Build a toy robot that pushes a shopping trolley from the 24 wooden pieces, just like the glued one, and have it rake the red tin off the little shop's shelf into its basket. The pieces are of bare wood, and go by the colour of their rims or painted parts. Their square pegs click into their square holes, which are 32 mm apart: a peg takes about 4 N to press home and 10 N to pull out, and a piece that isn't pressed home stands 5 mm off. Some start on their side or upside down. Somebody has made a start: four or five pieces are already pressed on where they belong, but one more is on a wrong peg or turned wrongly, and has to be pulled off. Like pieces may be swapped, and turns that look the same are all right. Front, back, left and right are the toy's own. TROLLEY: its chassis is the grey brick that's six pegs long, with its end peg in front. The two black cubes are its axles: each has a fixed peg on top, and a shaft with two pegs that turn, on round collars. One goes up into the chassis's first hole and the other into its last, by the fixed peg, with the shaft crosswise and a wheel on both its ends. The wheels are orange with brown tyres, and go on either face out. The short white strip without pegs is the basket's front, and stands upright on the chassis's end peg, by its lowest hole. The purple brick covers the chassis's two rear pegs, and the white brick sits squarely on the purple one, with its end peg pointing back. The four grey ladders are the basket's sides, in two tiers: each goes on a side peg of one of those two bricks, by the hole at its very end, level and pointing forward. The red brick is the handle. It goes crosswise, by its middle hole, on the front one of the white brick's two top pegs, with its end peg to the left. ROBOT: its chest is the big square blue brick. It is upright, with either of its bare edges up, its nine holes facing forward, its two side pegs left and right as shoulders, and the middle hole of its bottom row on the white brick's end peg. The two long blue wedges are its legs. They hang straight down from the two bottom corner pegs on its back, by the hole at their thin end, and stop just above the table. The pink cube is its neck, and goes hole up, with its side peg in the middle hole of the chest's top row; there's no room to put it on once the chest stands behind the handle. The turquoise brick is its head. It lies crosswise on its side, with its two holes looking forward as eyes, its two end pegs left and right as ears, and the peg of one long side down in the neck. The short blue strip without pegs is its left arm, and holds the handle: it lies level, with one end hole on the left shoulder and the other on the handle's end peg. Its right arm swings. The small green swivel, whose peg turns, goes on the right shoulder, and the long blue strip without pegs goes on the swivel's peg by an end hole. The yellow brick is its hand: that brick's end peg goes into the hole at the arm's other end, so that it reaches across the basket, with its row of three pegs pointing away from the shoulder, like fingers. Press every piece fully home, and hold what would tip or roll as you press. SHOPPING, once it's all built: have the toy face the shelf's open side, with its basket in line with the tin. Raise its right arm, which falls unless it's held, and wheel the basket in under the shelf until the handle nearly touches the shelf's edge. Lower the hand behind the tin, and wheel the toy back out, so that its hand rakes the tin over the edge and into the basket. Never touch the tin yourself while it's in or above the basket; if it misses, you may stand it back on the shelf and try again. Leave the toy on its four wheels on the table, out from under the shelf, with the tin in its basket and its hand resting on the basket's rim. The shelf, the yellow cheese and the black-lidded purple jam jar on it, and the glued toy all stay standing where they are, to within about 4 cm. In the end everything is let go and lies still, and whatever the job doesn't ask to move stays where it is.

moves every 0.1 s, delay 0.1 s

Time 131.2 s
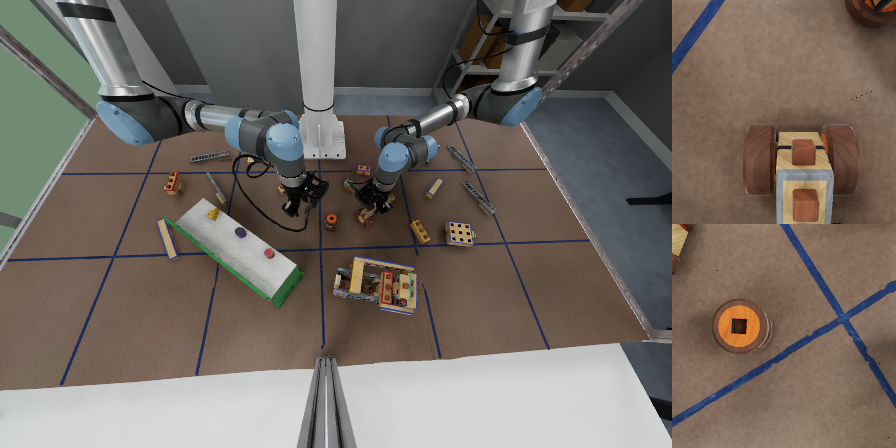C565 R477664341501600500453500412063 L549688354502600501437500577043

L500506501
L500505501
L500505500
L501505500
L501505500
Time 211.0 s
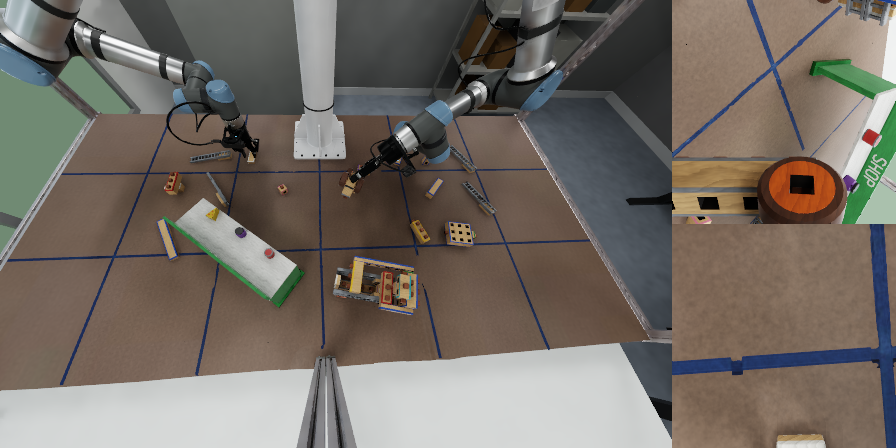C565 R407696428500600500400500501044 L520641355424556466481431430031

R501507498
R501506499
R501506499
R501504499
R501504499
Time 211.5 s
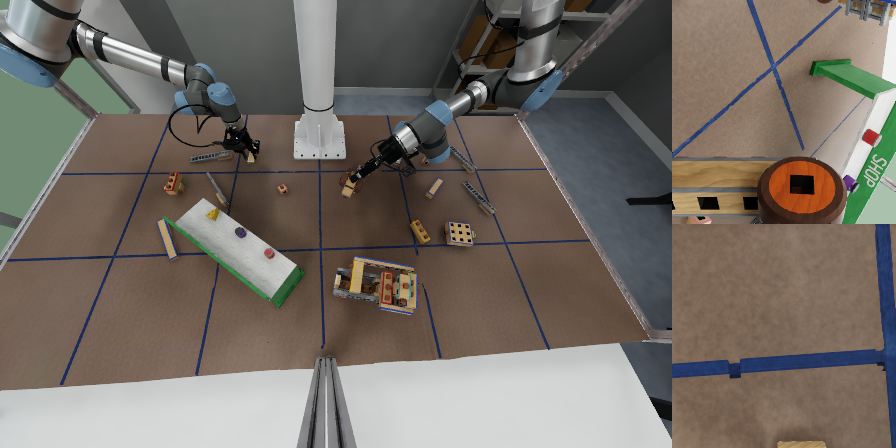C565 R407698428500600500400500501044 L520641355424556466481431430031

R501504499
R502504499
R502504499
R502504499
R501503499
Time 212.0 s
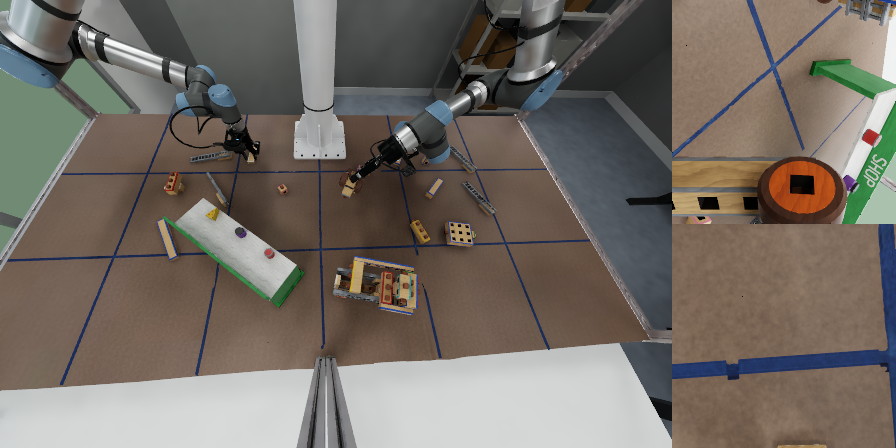C565 R407699428500600500400500501044 L520641355424556466481431430031

R501503499
R501503499
R501504499
R501504499
R501503499
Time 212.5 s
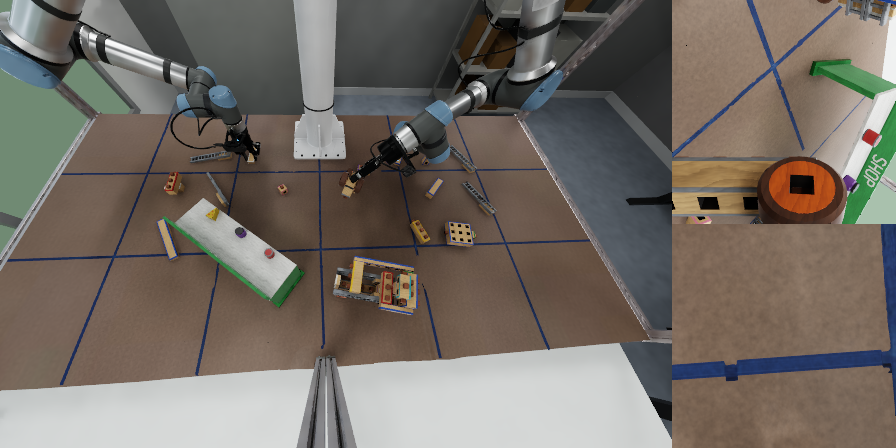C565 R407700428500600500400500501044 L520641355424556466481431430031

R502502499
R502501499501499500460
R502500499501499500460
R501500499501500500460
hold
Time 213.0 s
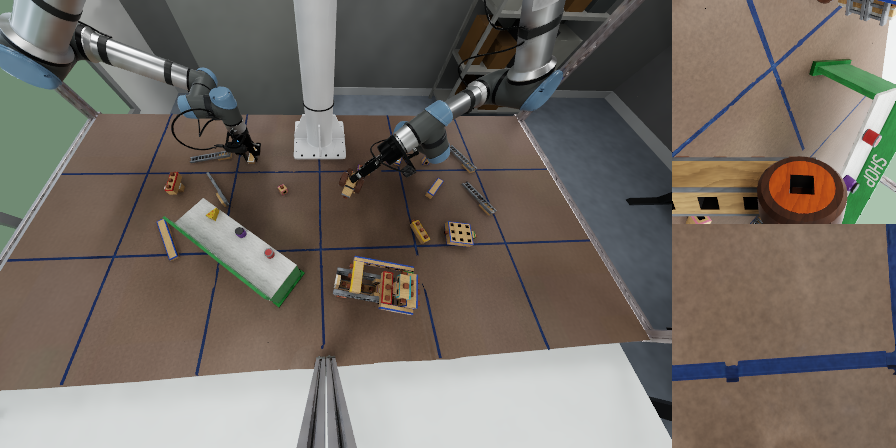C565 R407701428501600500400501500037 L520641355424556466481431430031

R500500500500500500463
R500500500500500500469
R500499500500500500469
R500500500500500500469
R500500500
R500499500
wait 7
R500495500 L495497499504497502490
R500490500 L489495498507493503490
R500485500 L484494498510490505490
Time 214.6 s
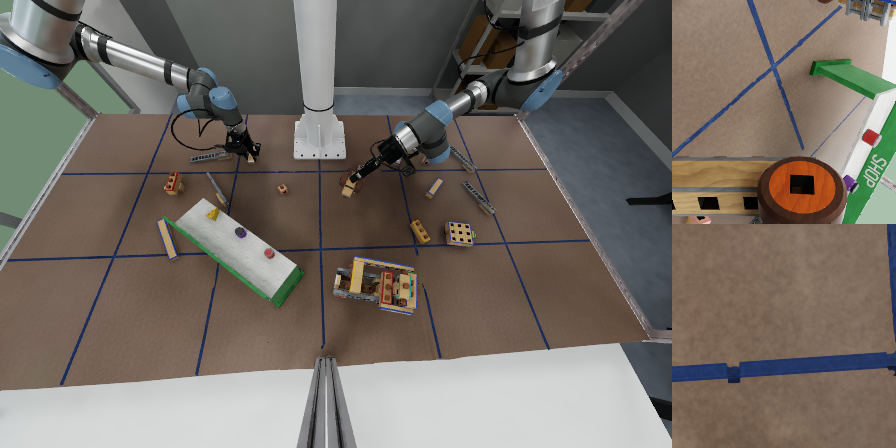C565 R407700428500600500400500500032 L520641355424556466482432429031

R501481499498498499490 L483493498511488505490
R501478498496497499490 L483494498511488505490
R502477498494495498490 L485494499511489505490
R502476498492494498490 L486495499511489504490
R502479498493495498490 L489496499509491504490
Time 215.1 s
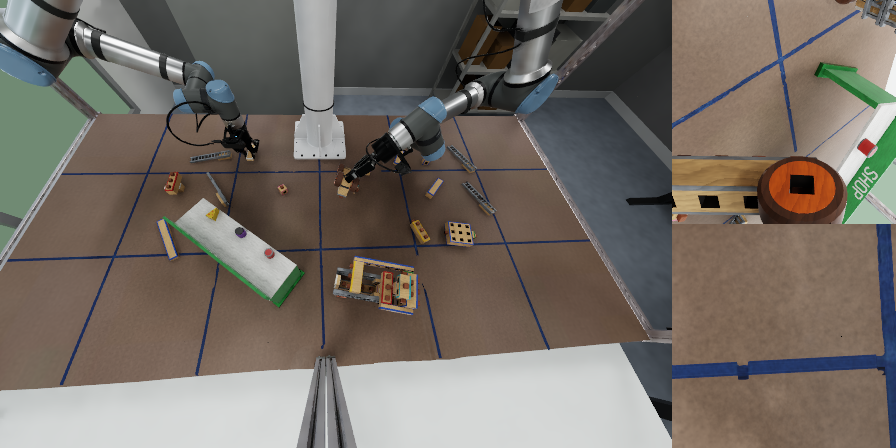C565 R407694427502600497400502498032 L515639354426556464494440420031

R504480496492494497490 L489496499509491504490
R505480495491493497490 L490496499509491504490
R506479493490492497490 L489496499510490504490
R507478493489491496490 L489496499510490504490
R506483494491493497490 L491496499508492503490
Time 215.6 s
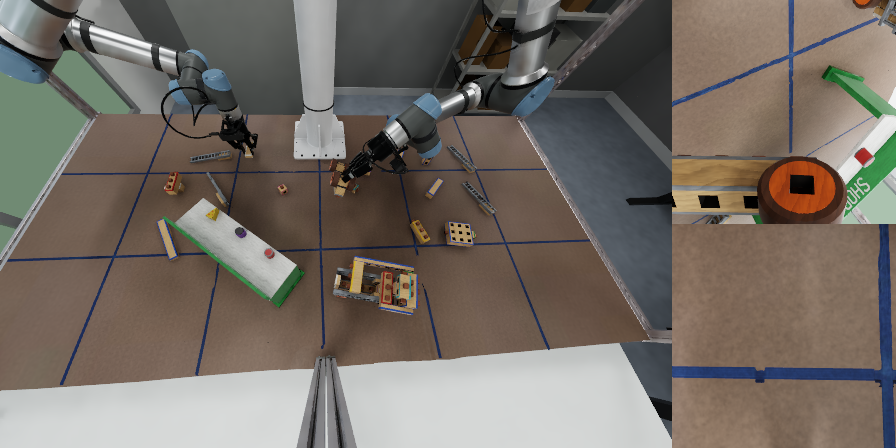C565 R409687425505599488401504491032 L512638354427557462504448415031

R507483493491492497490 L491496499508491504490
R508483493490492497490 L491496499509491504490
R509481491489491496490 L490496499509490504490
R509480491488491496490 L490496499510490505490
R510480490488491496490 L490496499511489505490
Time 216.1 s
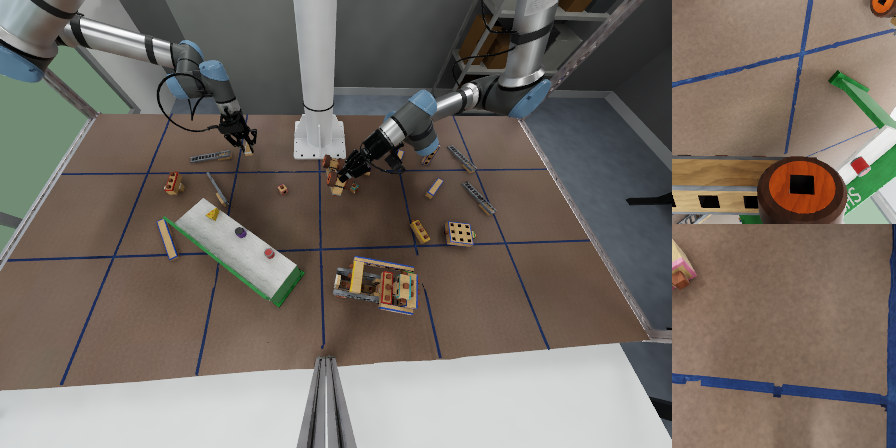C565 R411682423509597478402505482032 L510637354429558460514457411031

R510480489488491496490 L490496499511489505490
R511480489488490496490 L490496500511489505490
R511480488488490496490 L490496500511489505490
R509484491491492497490 L492497500508492503490
R509484491491493496490 L492497500508491503490
